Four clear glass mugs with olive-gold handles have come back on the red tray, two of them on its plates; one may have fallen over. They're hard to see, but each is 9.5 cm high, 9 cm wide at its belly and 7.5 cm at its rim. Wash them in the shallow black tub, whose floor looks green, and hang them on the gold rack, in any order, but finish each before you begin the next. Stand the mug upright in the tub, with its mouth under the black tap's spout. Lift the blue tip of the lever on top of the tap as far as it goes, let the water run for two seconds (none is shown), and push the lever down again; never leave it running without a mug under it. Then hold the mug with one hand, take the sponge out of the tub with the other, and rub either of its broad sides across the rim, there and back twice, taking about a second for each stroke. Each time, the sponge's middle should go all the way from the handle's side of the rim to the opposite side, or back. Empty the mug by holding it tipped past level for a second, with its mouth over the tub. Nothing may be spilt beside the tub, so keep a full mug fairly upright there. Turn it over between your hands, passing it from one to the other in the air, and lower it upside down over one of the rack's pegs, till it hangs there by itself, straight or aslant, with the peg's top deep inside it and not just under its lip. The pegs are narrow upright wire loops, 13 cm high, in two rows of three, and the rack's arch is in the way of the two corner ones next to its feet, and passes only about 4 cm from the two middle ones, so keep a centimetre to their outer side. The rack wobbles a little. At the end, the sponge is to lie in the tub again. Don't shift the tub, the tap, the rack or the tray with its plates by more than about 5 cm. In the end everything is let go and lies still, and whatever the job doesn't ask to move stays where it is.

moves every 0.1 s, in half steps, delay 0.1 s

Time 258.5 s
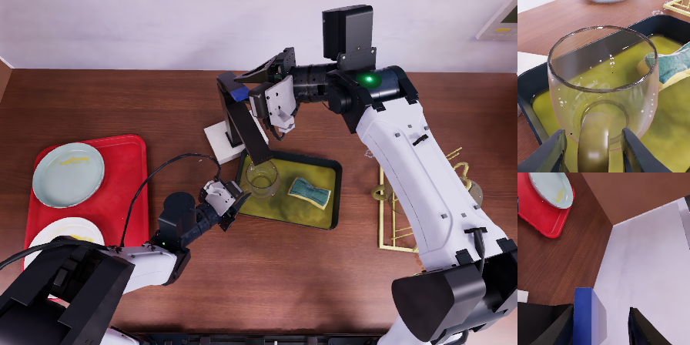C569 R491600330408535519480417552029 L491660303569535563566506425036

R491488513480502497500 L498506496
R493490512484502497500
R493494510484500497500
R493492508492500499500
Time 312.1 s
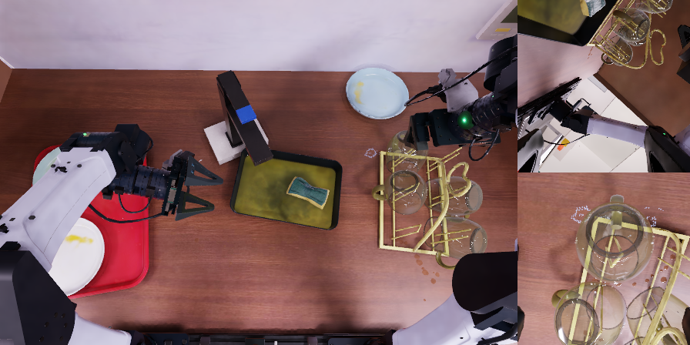C569 R588627317499598521600500507096 L479633291593536490536422552065

R468480466
R481496479498506502500
R487506485496506502500
R491506489
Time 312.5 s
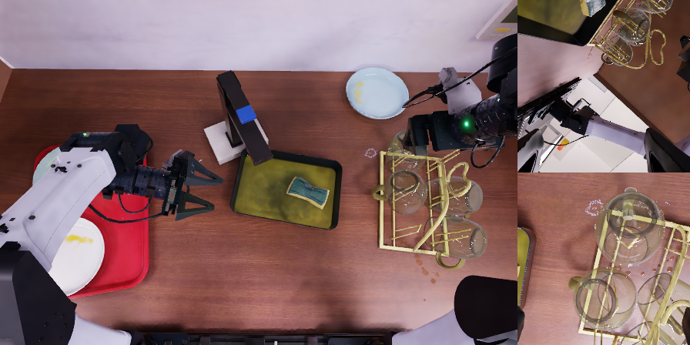C569 R584622313499598522600500506096 L479633291593536490536422552065

R491506489
R491506489
R491504491
R492500495
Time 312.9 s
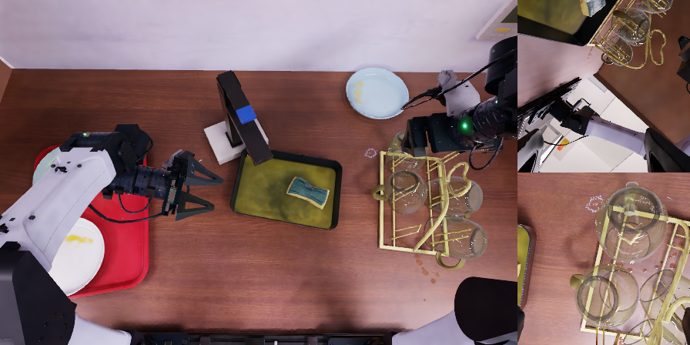C569 R583623312499598521600500505096 L479633291593536490536422552065

R496498496
hold
hold
hold
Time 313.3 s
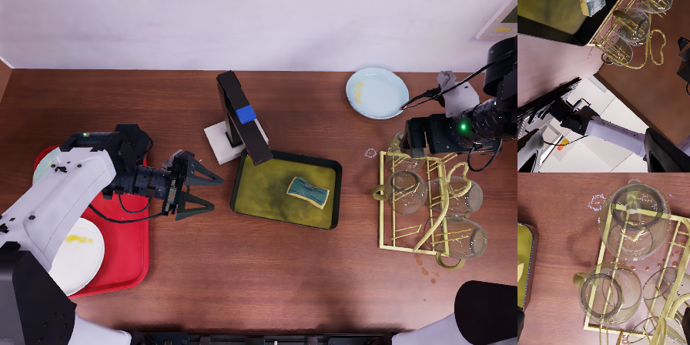C569 R582622312499598521600500504096 L479633291593536490536422552065

hold
hold
hold
hold
